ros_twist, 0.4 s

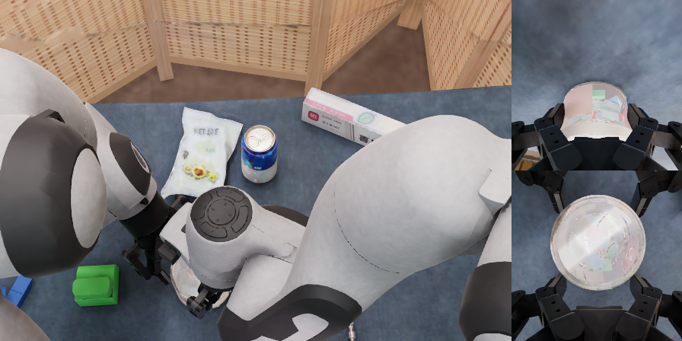R 239 94 70, 5 5 -100, 78 -62 1, 74. L 293 159 47, -36 -42 -83, 76 -66 0, 74. Camera -51 50 1017, 47 -2 -88, -4 -100 0

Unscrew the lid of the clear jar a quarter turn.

right_twist: {linear: {x: 0.025, y: -0.012, z: 0.001}, angular: {x: -0.01, y: 0.01, z: 0.75}}
right_gripper: {position: 0.074}
left_twist: {linear: {x: 0.000, y: 0.002, z: 0.000}, angular: {x: 0.00, y: 0.00, z: 0.00}}
left_gripper: {position: 0.074}
